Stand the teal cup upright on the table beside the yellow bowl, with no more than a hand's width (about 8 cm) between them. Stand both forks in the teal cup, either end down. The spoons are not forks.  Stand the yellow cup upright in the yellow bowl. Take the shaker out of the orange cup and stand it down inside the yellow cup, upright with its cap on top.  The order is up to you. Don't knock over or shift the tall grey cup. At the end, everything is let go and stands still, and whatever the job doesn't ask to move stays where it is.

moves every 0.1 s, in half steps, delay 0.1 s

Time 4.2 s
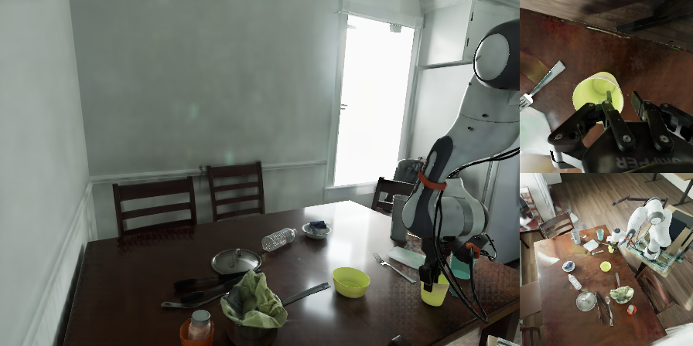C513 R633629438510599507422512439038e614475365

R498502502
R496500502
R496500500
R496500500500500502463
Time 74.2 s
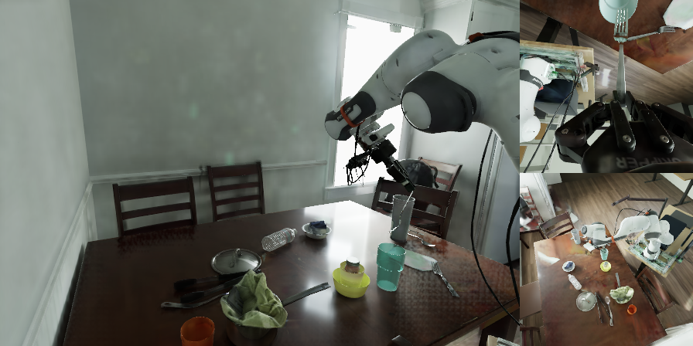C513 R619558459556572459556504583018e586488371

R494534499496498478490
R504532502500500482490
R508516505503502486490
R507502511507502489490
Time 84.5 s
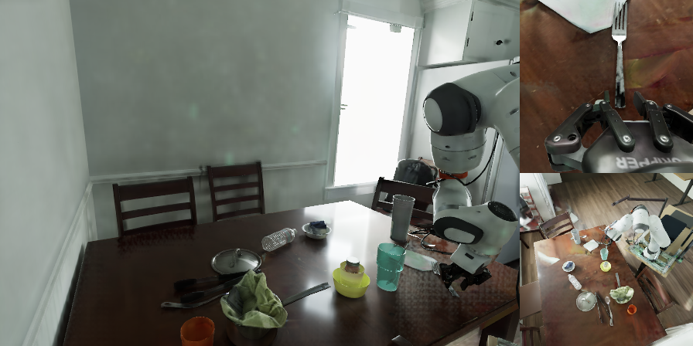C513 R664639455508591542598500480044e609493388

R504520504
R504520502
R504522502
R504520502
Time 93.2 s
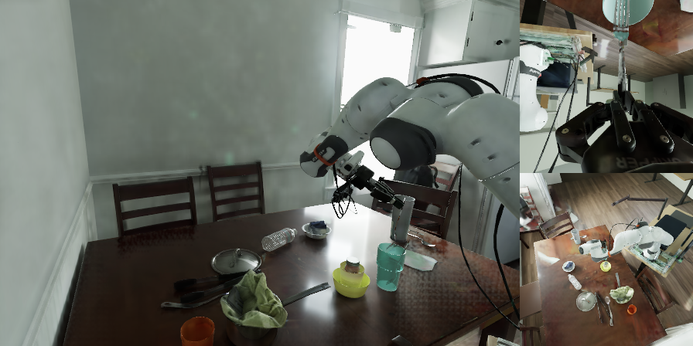C513 R614572459572549451555503583017e577504381

R503628514
R505626516
R505610516
R505594516506502501490
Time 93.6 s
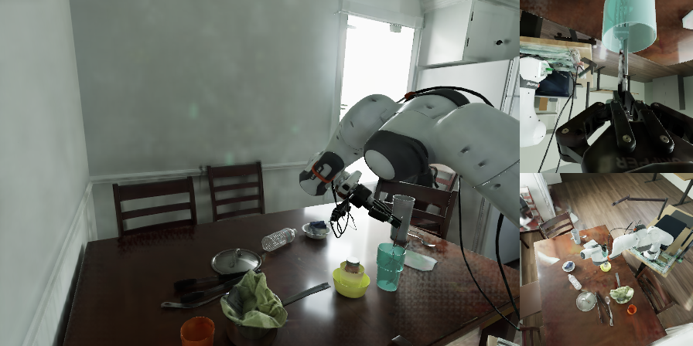C513 R614589459573548451555503584017e575510384

R503578516506502501490
R503568516506502503490
R501550516506502503490
R503538516506504503490
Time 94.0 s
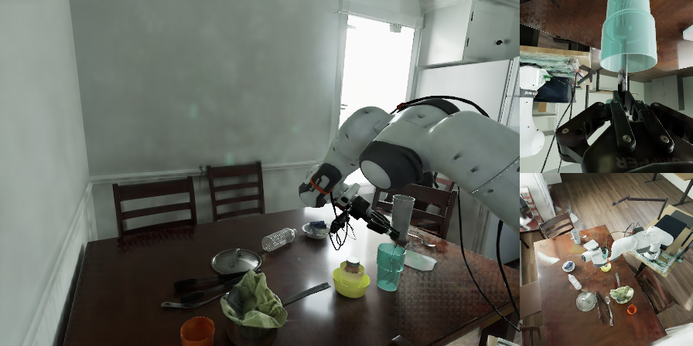C513 R614598459573548451554502584017e574515386

R503528514506504503490
R503524516506504503490
R503524516506504503522
R503522516506502503522
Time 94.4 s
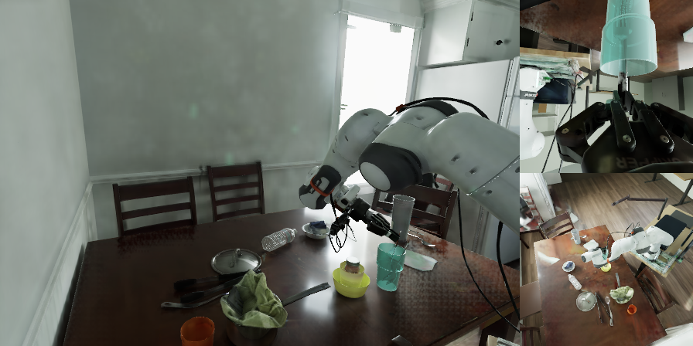C513 R614600459573548451555502584017e574516386

R503520514504502502522
R503512512502502500513
R501506510
R499502508
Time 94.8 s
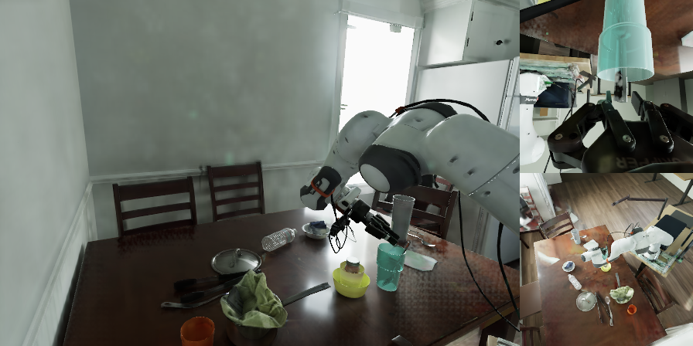C513 R615603460571550451556501583038e574517387

R500498504
R498494500
R500494498
R500492496
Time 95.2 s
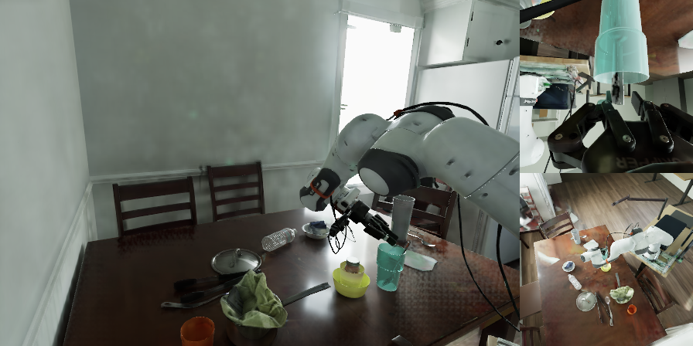C513 R615603462572550452555501583038e574518388

R501494494
R499494494
R499496492
R499496494
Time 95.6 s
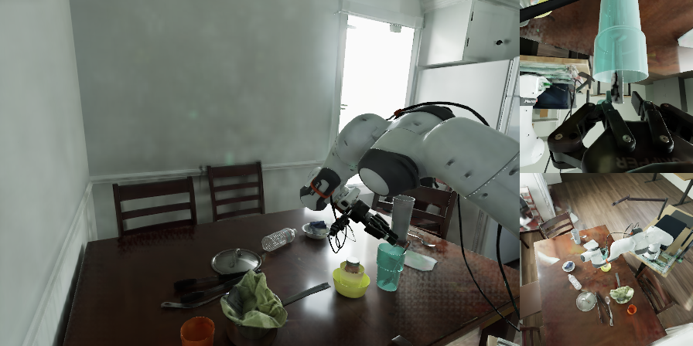C513 R615603462572550451556500583038e574518388

R498498496
hold
hold
R492484505
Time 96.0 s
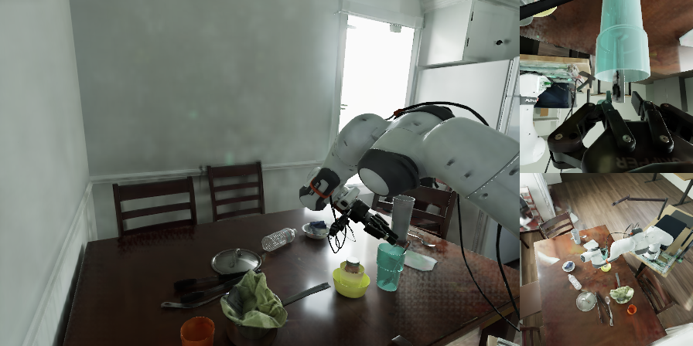C513 R614602461572550451556501583038e574518387

R483470513
R470442521505498508500
R461420529509498515500
R466398525517498530500
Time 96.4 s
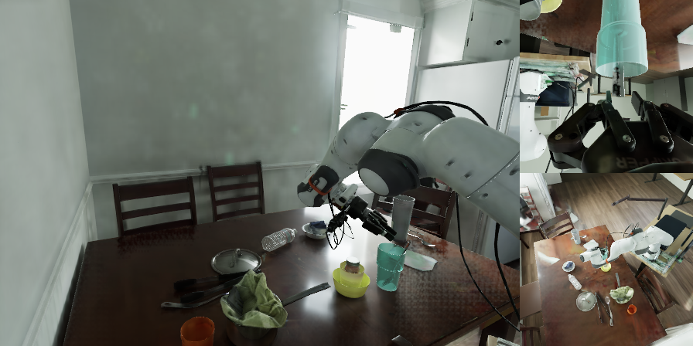C513 R612598463572550452556500583038e574517387

R471382515525498540500
R482392504523500540500
R490414495519500536500
R495456488512498525500
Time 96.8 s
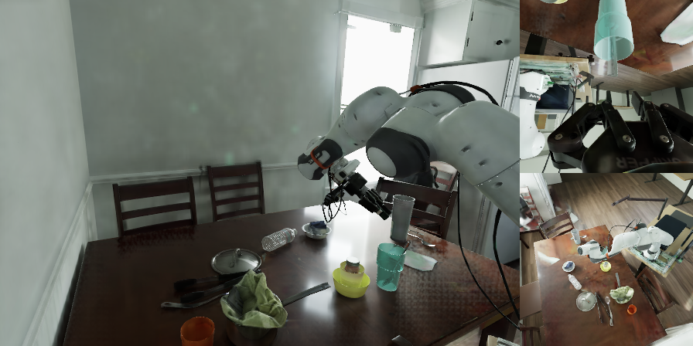C513 R608581467565563458555499583038e577507383

R499492488507498517500
R499514490503496508500
R501520494501496506500
R500518496502496504500
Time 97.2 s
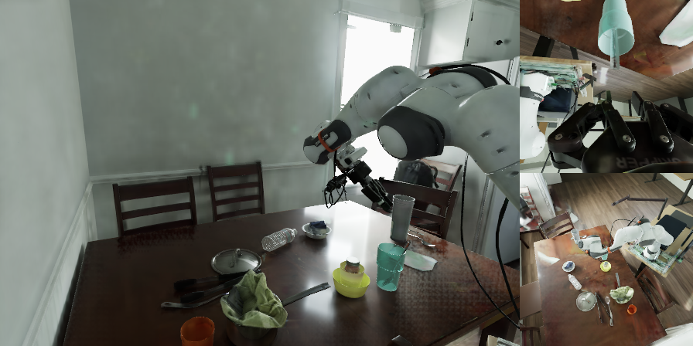C513 R608576466560569459556501583038e580500380

R500514500504496504500
R500508500504498504500
hold
R498498496
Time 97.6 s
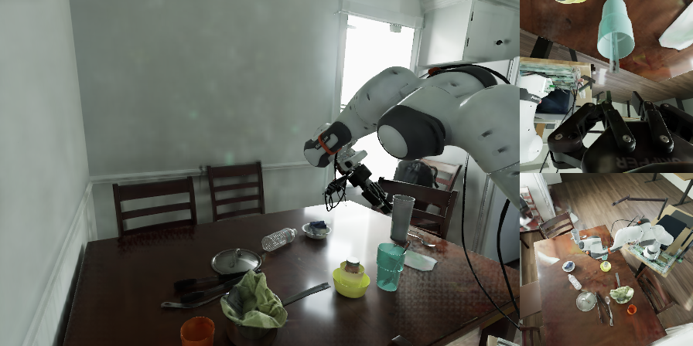C513 R608578466560570460555501584038e580499379

R498496498
hold
hold
hold
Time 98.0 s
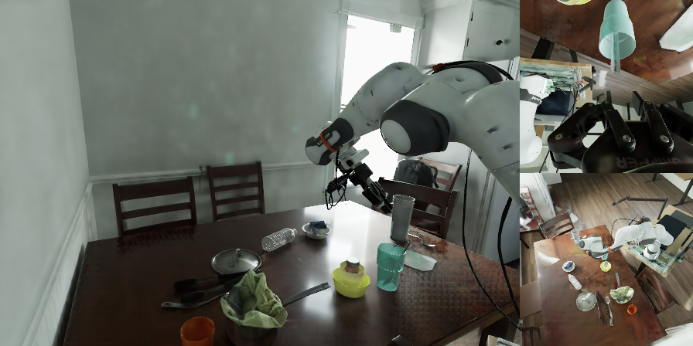C513 R607578465558571461555502584038e581498378

hold
R504502502
R504500504
R504500504
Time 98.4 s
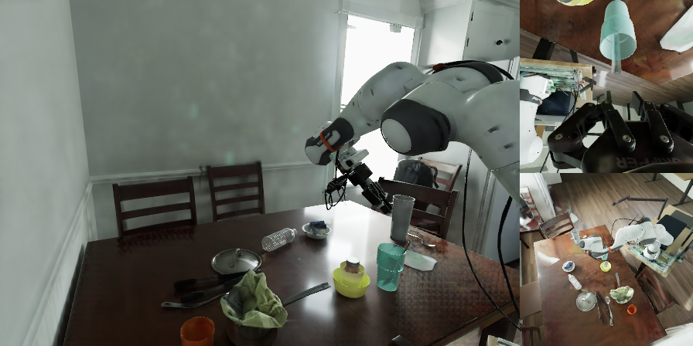C513 R607578465558571460555502584038e581498378

R504500504
R504500504
R502500504
hold
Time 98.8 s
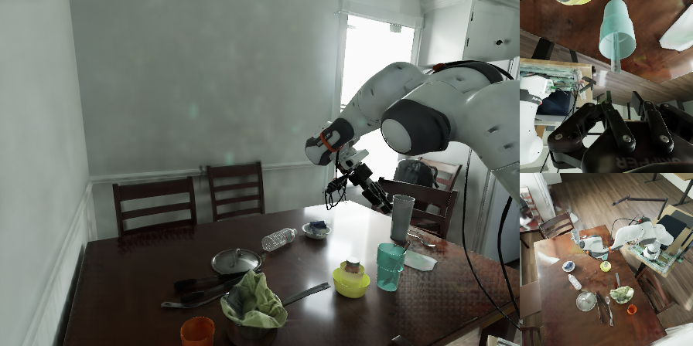C513 R607578465559571461555501583038e581498378

hold
hold
hold
hold
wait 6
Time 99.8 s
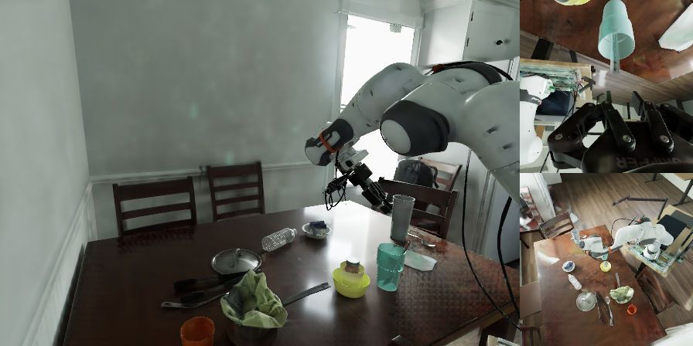C513 R608578466559571461555501584038e581498379

hold
hold
hold
hold
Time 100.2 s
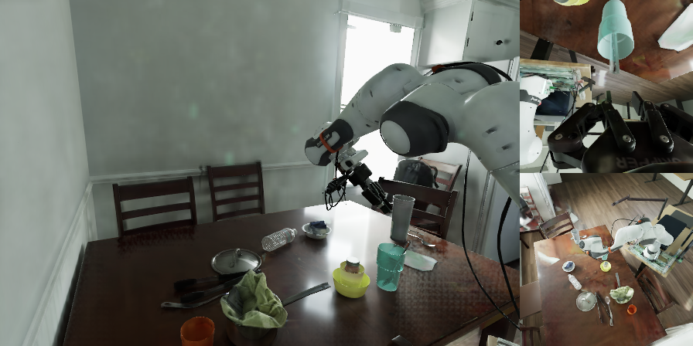C513 R608578466559571461555500584038e581498379

done
